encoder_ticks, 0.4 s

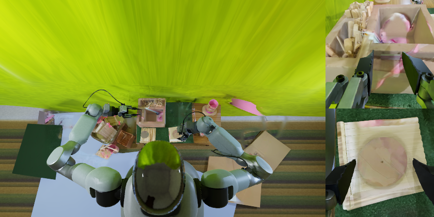R joints -40 37 -13 111 0 -33 -61, 332 -105 13, 1 50 -87, 100 -1 0, 72. L joints 25 -32 22 -75 -43 -15 65, 468 171 108, 12 -91 -39, -99 -10 -8, 36. Camera 47 -11 1243, 37 1 -93, 1 -100 -1
1592,2465,1897,3309,2050,1677,1354,72,2328,1684,2298,1193,1553,1877,2788,36

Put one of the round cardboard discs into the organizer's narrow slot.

1588,2464,1899,3310,2051,1679,1356,63,2325,1694,2295,1176,1548,1892,2790,38
